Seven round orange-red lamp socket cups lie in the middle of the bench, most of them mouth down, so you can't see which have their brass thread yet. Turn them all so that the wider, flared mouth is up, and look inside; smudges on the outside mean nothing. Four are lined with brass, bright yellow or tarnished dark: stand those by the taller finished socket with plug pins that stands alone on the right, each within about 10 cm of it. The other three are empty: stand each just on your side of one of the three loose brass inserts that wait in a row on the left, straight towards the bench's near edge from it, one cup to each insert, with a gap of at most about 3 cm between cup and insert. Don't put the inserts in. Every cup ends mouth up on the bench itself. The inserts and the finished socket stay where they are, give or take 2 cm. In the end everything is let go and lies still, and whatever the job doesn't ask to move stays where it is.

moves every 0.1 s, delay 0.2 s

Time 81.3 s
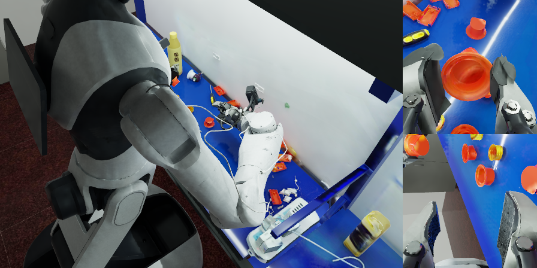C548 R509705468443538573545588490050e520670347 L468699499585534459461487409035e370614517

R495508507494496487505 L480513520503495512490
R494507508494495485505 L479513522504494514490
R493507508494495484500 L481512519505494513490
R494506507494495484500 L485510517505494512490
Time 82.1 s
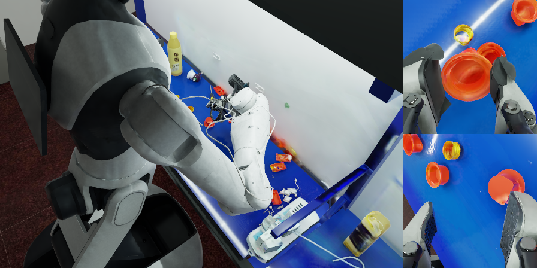C548 R506712472457567560576563484055e524667355 L454709512573563476480485403035e365603515

R496505504494494484500 L492506510504494512490
R496505503493494485500 L494505508505495512490
R498504503493495485500 L495505508505494512490
R498501502497497490500 L499501504503496506490
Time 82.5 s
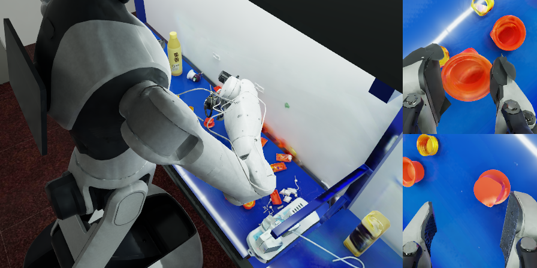C548 R505716474472582550590540485055e527665363 L450713516560579487493489401035e364600514

R498501501497497490500e500498511 L499501503502497507490
R500504500495496488500 L497504505503496510490
R497502501496496491500 L501502504503497506490
R499502501495497489500 L501502502503496507490
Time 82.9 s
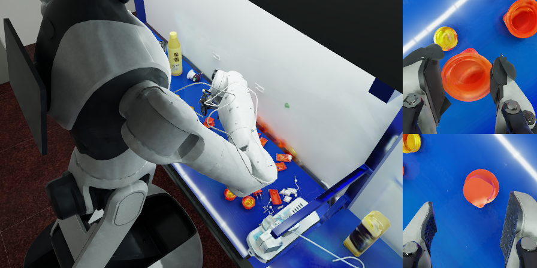C548 R505717474482588544595527486055e528663368 L448714517551586493499492400035e364600514

R502504500494496486500 L498504503504494511490
R499503501494495486500 L502503501503495510490
R501504500495496487500 L503504500503496509490
R500502501497498493500e506489512 L502502500502498505490
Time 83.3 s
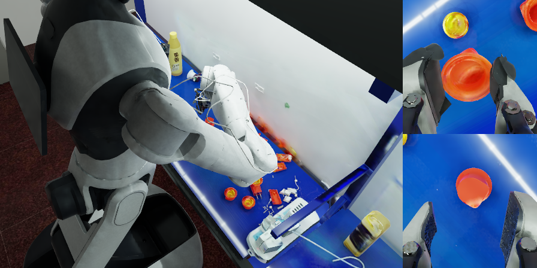C548 R505719474497593537599507490055e529660375 L447716519537593501508498400035e365603515

Re505492506 L503499499
R503499500
hold
hold
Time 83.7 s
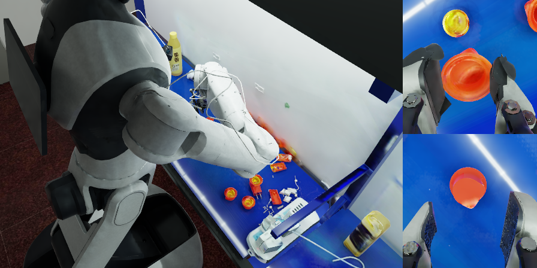C548 R504719474501594534600501492055e530658378 L447717519533594503510499400035e367605516

hold
R499512500 L496511496
R497524501 L491522491
R495529500 L490527489
R495526499 L492526492
R497519499 L496520496
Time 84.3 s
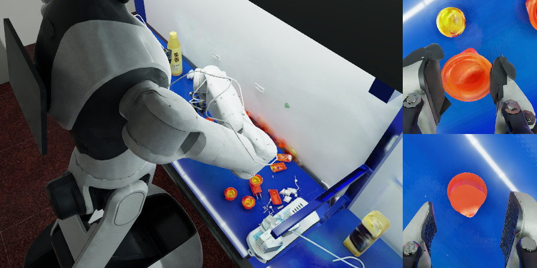C548 R504724475502594535600501492055e528659378 L446722517534594503509500400035e367607516

R498515499 L497515497
R499508500500499499460 L499509499500500500516
R499504499500499499460 L499505499500500500516
R498494500500500500470 L499495500500499500516
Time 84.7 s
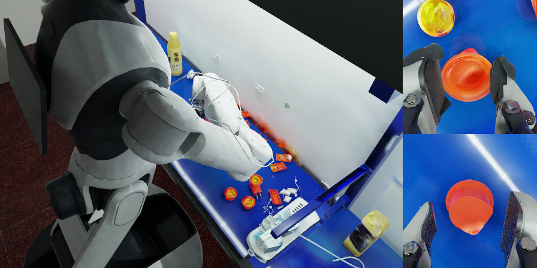C548 R504731475502594534600501492050e526662378 L445728516533594503509500400036e369611517

R498486500500500500486 L499487500500499500506
R501477500502501505486 L501473499499502496500
R503473499504503510486 L504463497498504492500
R508468493506504513490 L513456489497505489500
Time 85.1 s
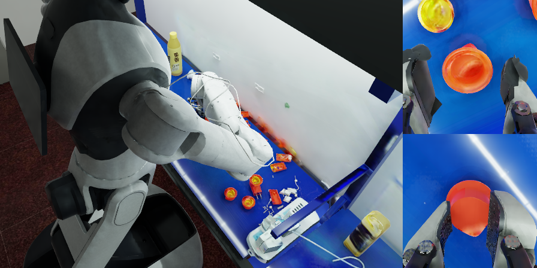C548 R502728474501594534600502492029e527661377 L445725515534594502509499400053e368609516

R508465489507504515490 L522453480496506487500
R510472489506504512490 L526462477497505489500
R509479491505504510490 L524472479498504491500
R506483490504503510490 L523477478497504491500
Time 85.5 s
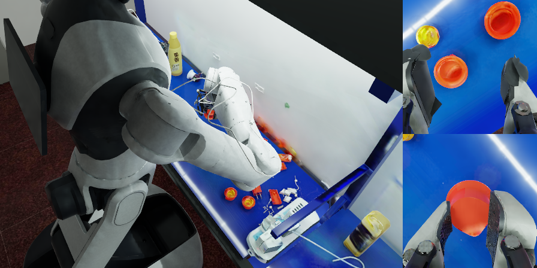C548 R505714471485589543597522488029e531660368 L452707509549587494501493400053e364598513

R505489493503502507490 L515484486498503494500
R506490494503502506490 L516486485498503494500
R505488492504503509490 L521484481498503493500
R507487491504504510490 L525482476497504492500
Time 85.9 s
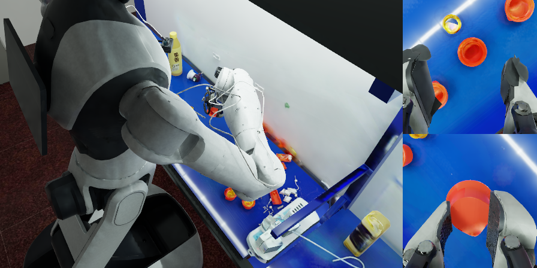C548 R507709469477585546594533487029e532660361 L458701503556582490496491401053e363597512

R505492493503502506490 L518487483498503494500
R505492494503502507490 L519488483498503493500
R504489492504503510490 L523486479498504491500
R507489491504504510490 L525485476497504491500
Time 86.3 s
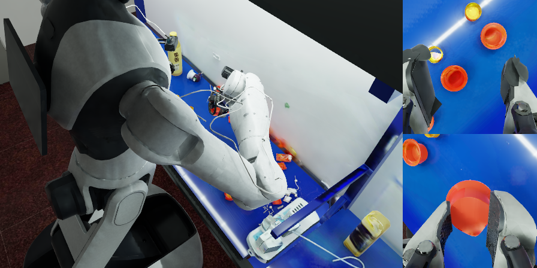C548 R508705466469580551589544486029e531660355 L466695496563576485491489401053e364599513

R507489491505504511490 L525486476496505490500
R507488491506504513490 L527486475496505489500
R506492492504503509490 L519490482497504492500
R506493492504504510490 L518491483497504491505
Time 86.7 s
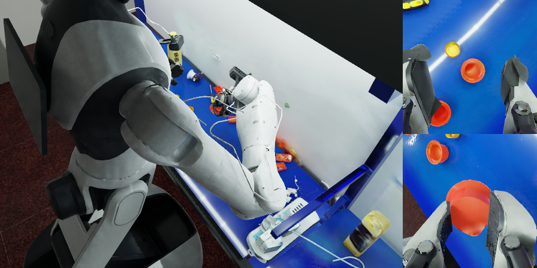C548 R510699463459571558580558486029e530661348 L476689487571567478483486402053e366604515

R505489492505504514490 L522490481497505488505
R507490490506505515490 L522492478495506487500
R507491491506505515490 L519494480495507488500
R505492492506505516490 L516496483495506488500
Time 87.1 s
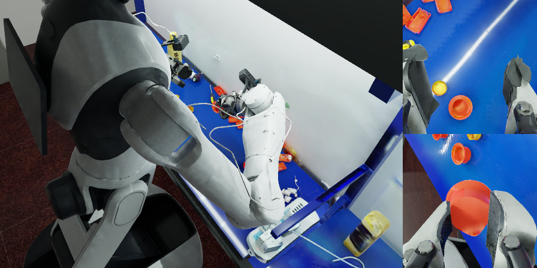C548 R512694460449556565566574487029e528662341 L486684478580551469472486405057e370611518

R505492493506505516490 L515496484495506487500
R503493494506505515490 L513499486495506488500
R503493495506505515490 L512499488495506488500
R501494496506505516490 L511500489496506488500e508526497
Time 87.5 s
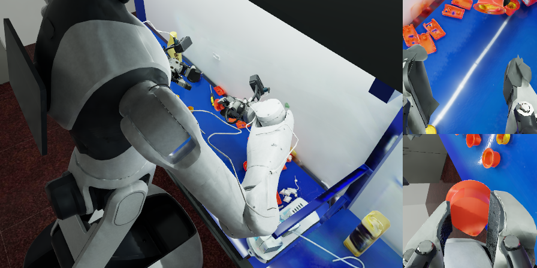C548 R513689458443537573546588491029e524663336 L493682472585534459461487409057e374620519

R500494497506505516490 L510500490496506488500e508527496
R498495499506505516490 L509500492495505488500
R497495501506505515490 L508501493495505488500
R498499501503503509490 L504502496497503493500
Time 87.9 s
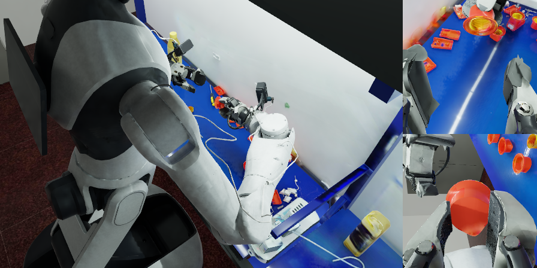C548 R513686457441518579525597497029e520666334 L497680468585516450450490414057e378629519

R498499502504503510490 L503503496497503493500
R498497503505503512490 L504500495496505491500
R497500501503502510490 L504502496497504494500
R497499501504503510490 L504502497497503492500
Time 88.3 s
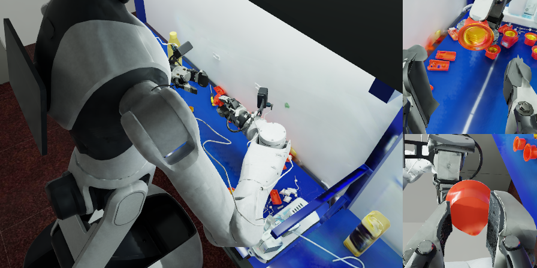C548 R512685457443505582512599502029e516668334 L498680466583504445445493417057e381635518

R497498502506504514490 L504500496496505488500
R498501502504503510490 L503503497497504493500
R498502501503502508490 L504503498498503495500
R499499502504503510490 L504500497498504492500
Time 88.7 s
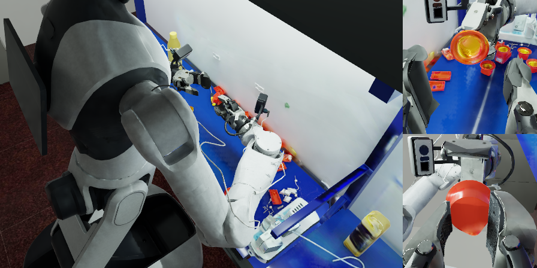C548 R510684458447491584495600508029e512672335 L500681465579490439439497421057e386642516

R498501501503502507490 L503501497498502495500
Re492505502
hold
hold
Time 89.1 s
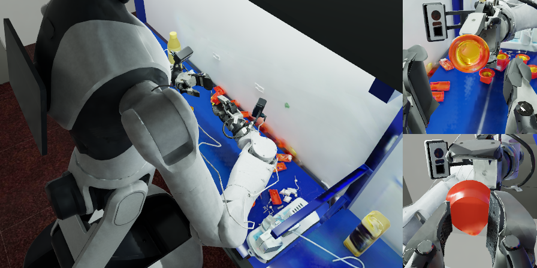C548 R510684459450483585487598512029e509674336 L501680464576484437436500423057e389645515

hold
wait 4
L509500493
L518501486
L520500484
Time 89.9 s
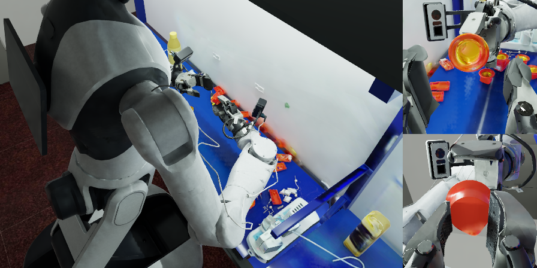C548 R510684459450483585487598512029e508674336 L501681463576484437436500423057e390646515

L518501487
L513502491
L510502493
L505501497501500499465
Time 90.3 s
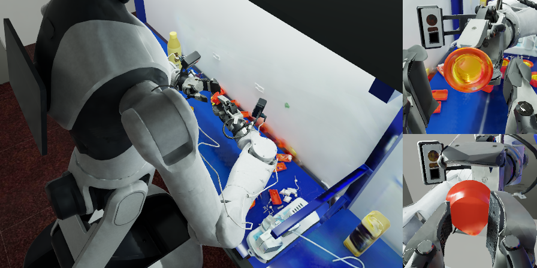C548 R510684459450483585487598512029e508674336 L508681458576484437436499423057e395650513

L502500500500500499465
L501500502500500500476
L501500501500500500488
L501499501500500500488
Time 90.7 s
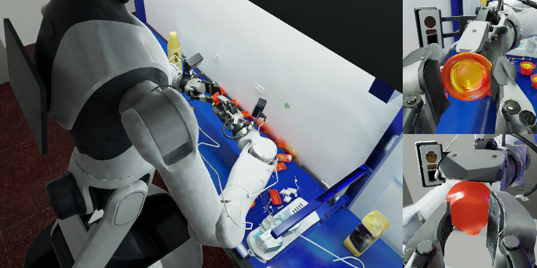C548 R510684458450483585486598512029e508674336 L510682456576483437436500423035e396652512

L501499501500500500488
R500499500500500500516
R501500499500500500516
R506501495500500500519 L497499503
R510502491500500500509 L494499506
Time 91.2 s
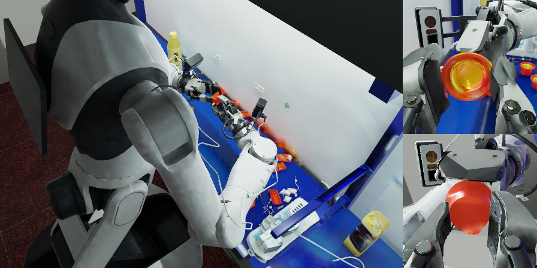C548 R510684459450483585487598512041e508674336 L510682456576483437436500423035e396651513

R519503486497502494505 L494502498505500505490
R525502482495503489500 L496507487509500510490
R530499479495504486500 L501507476509500511490
R530497478495504486500 L505509472509501511490
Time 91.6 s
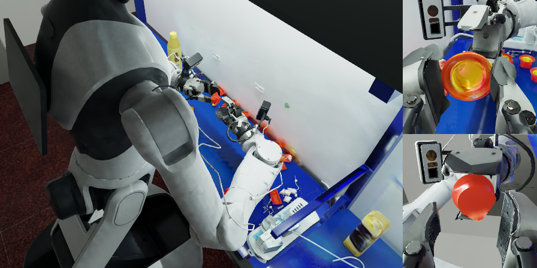C548 R516685454450489586494599509049e510671332 L509683455577493437437500423035e395650514

R527496481496503488500 L506507474508501509490
R527495481495503488500 L507507474508501508490
R529494480495503486500 L508510472509500510490
R528492482496503487500e505486486 L508508474508500509490e511511493
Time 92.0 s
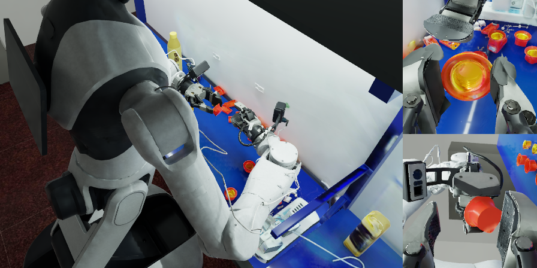C548 R527684446454503589511599502049e514665325 L511688445577514437437500423035e396650514

R528492482495503487500e504486486 L509508472508501509490e516513491
R528492480494504486500 L511512470509500511490
R523493484496503488500 L509507474507501508490
R521493485496503488500 L509508475508501508490
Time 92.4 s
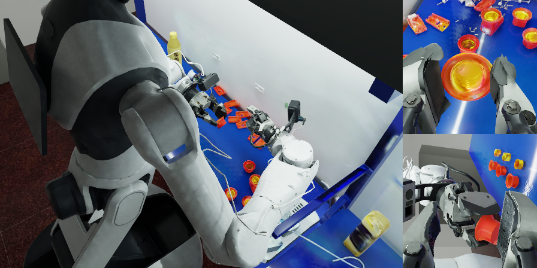C548 R537682440459516590528596496049e517660320 L515693436574532440437500422035e401653512

R523493484494504486500 L510515474510500511490
R520493487495503488500 L508510475507501509490
R517494488496502488505 L509512476508501509490
R519494487495503486505 L511518476510500511490
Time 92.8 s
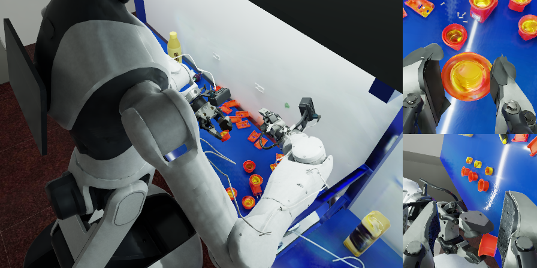C548 R547679434467528590544589488049e519652314 L518698426567549444436499423035e413658507

R516494489496503489500 L509512476507500508490
R514495490495503489500 L509515479508500509490
R515496489494504486500 L509523478511500512490
R513494491496503488500 L509516479508500509490e529506474
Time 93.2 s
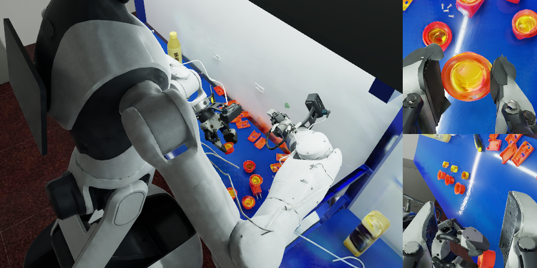C548 R553677429476538589558579482053e520646310 L522705417559564451437499423035e425661501

R511496492495503488500e498488492 L508520483508500509490e527504473
R514496490494504485500e498484490 L508528484511500513490
R509495493496502489500 L506519488508500509490
R508497493495502489500 L505515493508500508490
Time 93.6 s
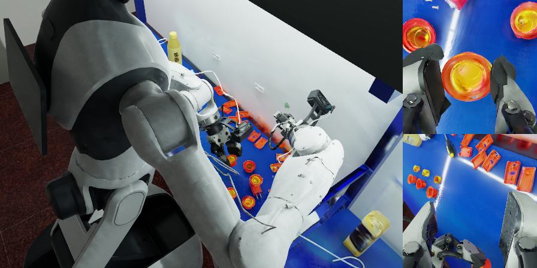C548 R560675426491548587572563472054e520639306 L525716408545581462436499423035e439663489

R512497492494504485500 L502522497512500513490
R512495491493504482505 L503520495512500513490
R510497492492504482505 L503517498511500511490
R508497493492504482505 L502515501506500507490
